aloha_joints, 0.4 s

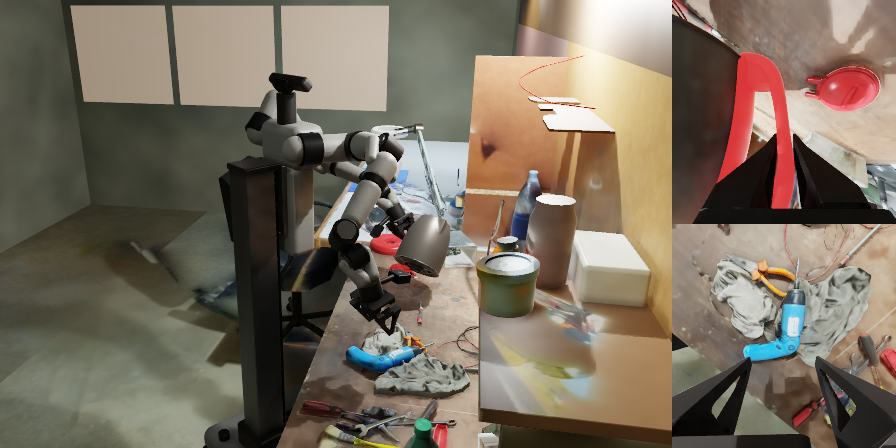R joints 2 105 -116 -73 114 -63 -47, -113 -575 131, 30 -3 -95, -11 -99 -1, 78. L joints -43 6 -83 -100 -71 -9 -54, 337 -252 132, 22 -49 -84, 32 85 -41, 19. Torso joints 707. Base. Camera -1030 -1513 868, 60 72 -34, 77 -64 0
[-0.752, 0.098, -1.449, -1.745, -1.240, -0.162, -0.948, 0.21, 0.036, 1.832, -2.032, -1.266, 1.993, -1.100, -0.820, 0.87, 0.707, 0.000, 0.000, 0.000]

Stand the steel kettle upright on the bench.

[-0.836, 0.018, -1.499, -1.646, -1.464, -0.194, -0.867, 0.00, 0.036, 1.832, -2.032, -1.266, 1.993, -1.100, -0.820, 0.88, 0.707, 0.000, 0.000, 0.000]
